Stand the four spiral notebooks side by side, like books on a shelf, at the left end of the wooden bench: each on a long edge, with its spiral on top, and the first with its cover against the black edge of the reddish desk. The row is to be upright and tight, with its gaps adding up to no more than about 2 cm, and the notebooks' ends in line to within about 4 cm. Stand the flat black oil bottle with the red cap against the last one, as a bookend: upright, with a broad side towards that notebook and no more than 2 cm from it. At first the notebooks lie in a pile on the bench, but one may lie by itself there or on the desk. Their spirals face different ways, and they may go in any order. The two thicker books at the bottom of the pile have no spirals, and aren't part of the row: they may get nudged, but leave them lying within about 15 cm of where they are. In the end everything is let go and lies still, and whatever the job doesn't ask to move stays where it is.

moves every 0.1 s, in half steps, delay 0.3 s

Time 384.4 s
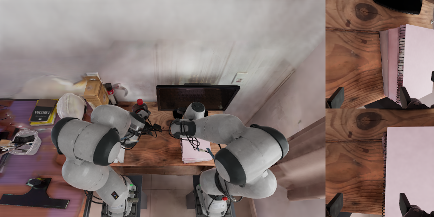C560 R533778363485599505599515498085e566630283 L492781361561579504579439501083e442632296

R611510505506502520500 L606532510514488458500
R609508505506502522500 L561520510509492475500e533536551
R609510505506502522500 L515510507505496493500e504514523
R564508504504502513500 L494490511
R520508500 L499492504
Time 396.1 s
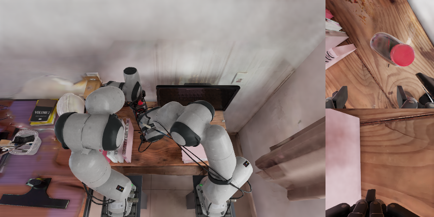C560 R458813357446584499584554500002e529660324 L457762407500600500551500586078e440635304

R464542507 L505504515498494502500
R469544504 L494508491
R467544502 L494506497
R479526502 L500508502
R491504504 L500508500
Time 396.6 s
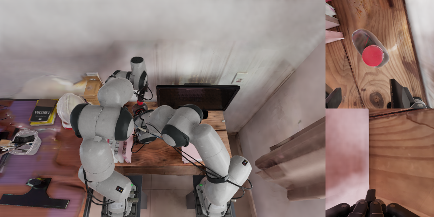C560 R445824357443582499582557500002e521672327 L464759420500600499526500597089e446640314

R499490506 L498506500
R498490502
hold
R498496500
R498496502
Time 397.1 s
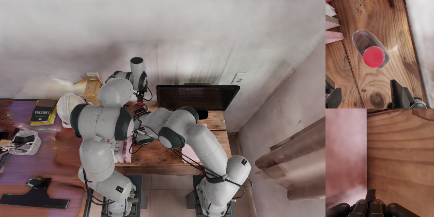C560 R442829357443582499582557500002e518677327 L464760420500600500526500597089e446640314

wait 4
R494500499 L496504501
R486500499 L489508504
R482500501 L487512506
R483502503 L487514506
R484504501 L489512504
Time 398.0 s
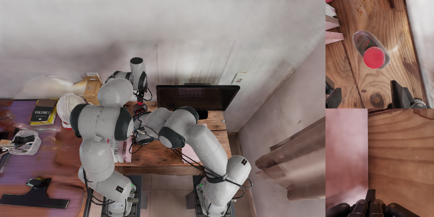C560 R441829357442582499582558500002e518677327 L463760420500600500525500597089e446640314

R484504501 L489512504
R480504500 L489512504500500500495
R480504500 L489514504500500500495
R480502500 L489514504500500500495
R480502500 L487512506
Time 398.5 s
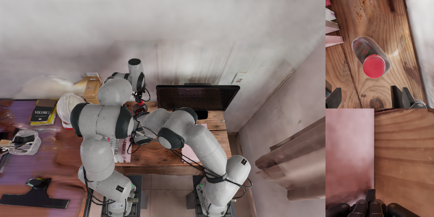C560 R437828357442582499582558500002e517679327 L460763421500600500525500597089e446641316

R478502500 L489512506
R478504500 L489512504
R480504500 L489512504
R482502501 L489512506
R479502502 L491514504500500498495
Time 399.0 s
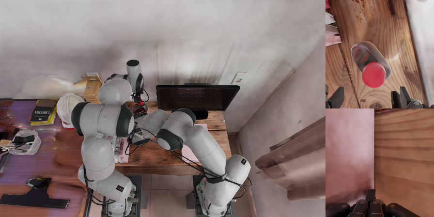C560 R433828357442582499582558500002e515680326 L456766422499600500525501597083e446642318

R479502502 L493516505500500498495
R475502501 L498516502500500498493
R476502499 L500516502
R474502499 L502518502500502500494
R476502499 L502520502
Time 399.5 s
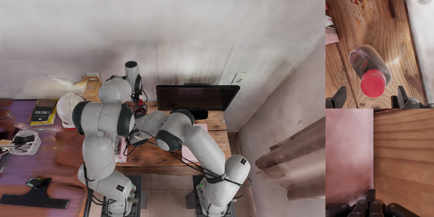C560 R430829357443582499582557500002e514682326 L454770422500600500525500597078e446643320

R476502499 L502520502500500500494
R476500499 L502518502
R474500499 L502516500500500498488
R472500499 L502516500500500498490
R470500498 L502512500500500498460
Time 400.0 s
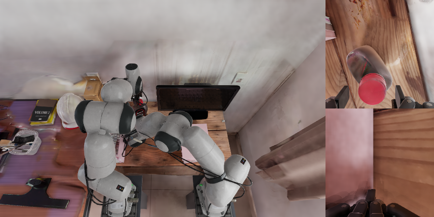C560 R426829357443582499582557500002e512684325 L454774423499600500525500597070e447644322

R472500499 L502508502500500500460
R472500499 L502504502500500500460
R472500499 L502504502500500500460
R472500499 L502504502500500500460
R472500499 L502504502500500500460
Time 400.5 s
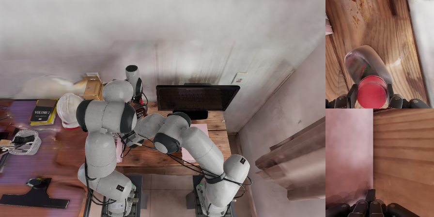C560 R422829357443582499582557500002e511686324 L454777422500600500525500597046e447645323

R472500499 L502504502500500500460
R472500499 L502504502
R472500499 L502504502
R467500500 L502504502
R467498500 L502504502
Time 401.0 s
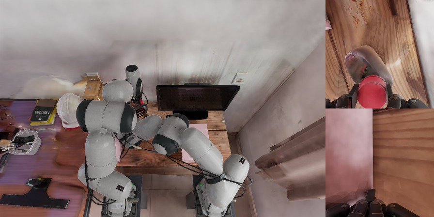C560 R418829357443582499582557500002e510688323 L454777422500600500525500597044e447645323

R468498498 L502504502
R470498498 L502504502
R470498498 L502504502
R472498499 L502504502
R476498499 L502504502
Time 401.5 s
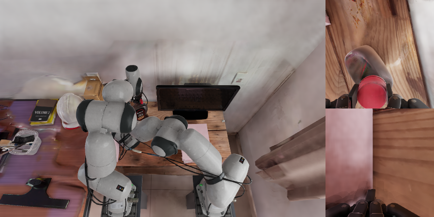C560 R414829357443582499582557500002e508690322 L454777422500600500525500597044e447645323

R478498500 L502504502
R478498500 L502504502
R476498499 L502504502
R476498497 L502504502
R476498497 L502504502
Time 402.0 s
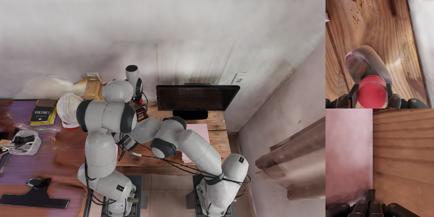C560 R411829357444583499583556500002e507691321 L454777422500600500525500597044e447645323

R478498498 L502504502
R476498497 L502504502
R476498497 L502504502
R476500497 L502504502
R478500498 L502504502
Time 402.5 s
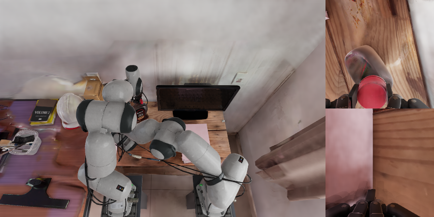C560 R409829357444583500583556500002e506692320 L454777422500600500525500597044e447645323

R478498498 L502504502
R478498498 L502504502
R476498497 L502504502
R474496497 L502504502
R470496498 L502504502
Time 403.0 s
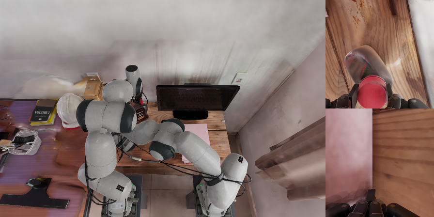C560 R408829357444583500583556500002e505693319 L454777422500600500525500597044e447645323

R466496498 L502504502
R500500500500500500499 L500500500
R500500500
R495498503
hold
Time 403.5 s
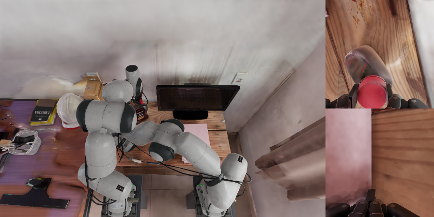C560 R408830357445583500583555500002e505693318 L454777422500600500525500597044e447645323

hold
R524490501 L500480500
R551480500 L500458498
R581456501500500500514 L491436482500488500490
R589440503500500500508 L480426464500480500490
R598432498500500500516 L466438434500468500490
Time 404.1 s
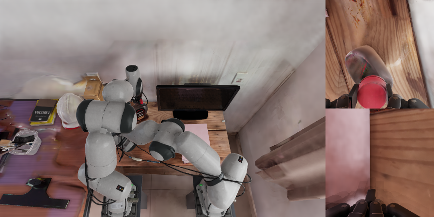C560 R410829357445583500583555500002e507690319 L454776422500600500525500597044e447644321

R601432493500498498507 L460448421500458500490
R603430495498498498520 L456462410500454500490
R602430499498500498511 L456474410502452500490
R600430497498500498521 L454488408502452502490
R600432497499498496512 L454492408502452502490
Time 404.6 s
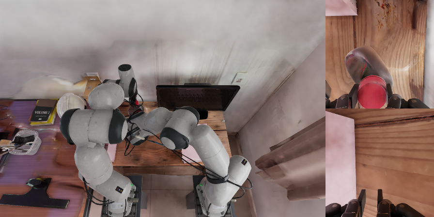C560 R434813358445584500584555500022e520669323 L447763409500600499497501600044e440636307

R600432497499498496522 L454490408502450500490
R600432497499500496514 L452490409502450500490
R598434496499500496517 L455502414502454500490
R594434498499498494510 L460512421502458502490
R590438497500498492500 L463526436502464500490
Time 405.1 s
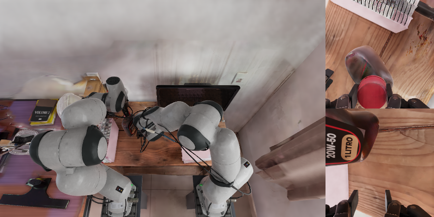C560 R460796359448585500585552501047e538648315 L435762384500600499452501588044e429630286

R586440498500500490500 L466532445502468500490
R551466498497500493500 L462530466502478500490
R515490497 L459522482504488503490
R494508501 L454514497502494502490
R497506504 L453514503
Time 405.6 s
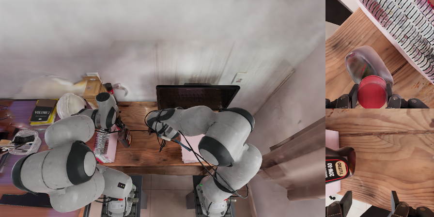C560 R483780359453588501588547501061e553635300 L425769365501600499425501566044e423630273

L466514506
L480512508
L495508507
L497504506
L499500506
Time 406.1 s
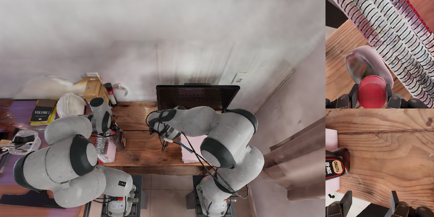C560 R484779359454589499589546501061e554634299 L415775363499600499422500563044e424630276

L499500504
L501498504
L501498504
L501498504
L501498504
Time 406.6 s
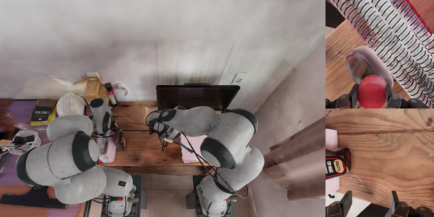C560 R484779359454589499589546501061e554634299 L415777363499600499422500563044e424630279

L501498504
L499498504
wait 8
L500498498500500500522
L500496498500500500522
L500494500500500500522
L501498496500500500516
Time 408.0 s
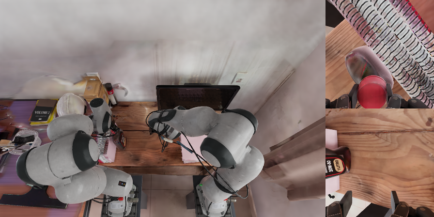C560 R484780359454589499589546501061e554634299 L415777364499600499422500563044e424630279

L501482494500500500507
L501460494
L503434494
L506428499
L517424507
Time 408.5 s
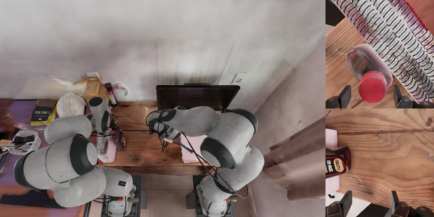C560 R484780359454589499589546501061e554634299 L415772365500600501422500563066e424630275

L524420513
L530418514
L532418516
L519456508
L506494501
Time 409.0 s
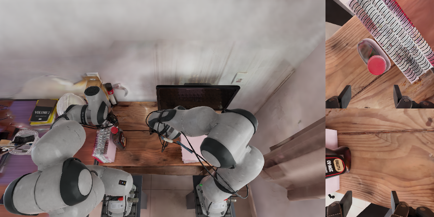C560 R484780359454589499589546501061e554634299 L418751367500600501422499563066e423632259

L499518496
L500514500
L500508500
L500508500
L500506500
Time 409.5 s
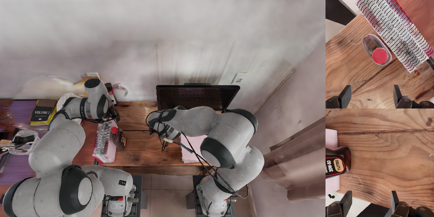C560 R484780359454589499589546501061e554634299 L422742369500600501422500563066e423632256

hold
hold
hold
hold
hold
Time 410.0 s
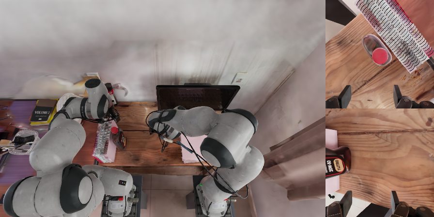C560 R484780359454589499589546501061e554634299 L422743369500600500422500563066e423632256

hold
hold
hold
hold
hold
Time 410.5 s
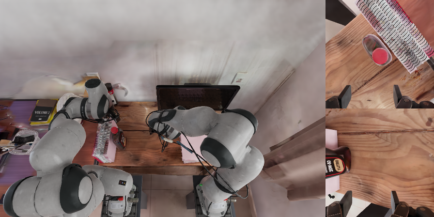C560 R484780359454589499589546501061e554634299 L422743369500600500422500563066e423632256

hold
hold
hold
hold
hold
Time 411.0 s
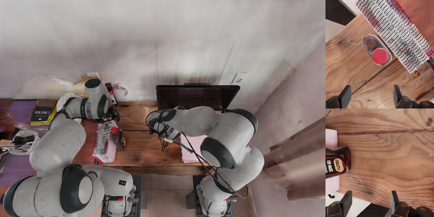C560 R484780359454589499589546501061e554634299 L422743369500600500422500563066e423632256

done
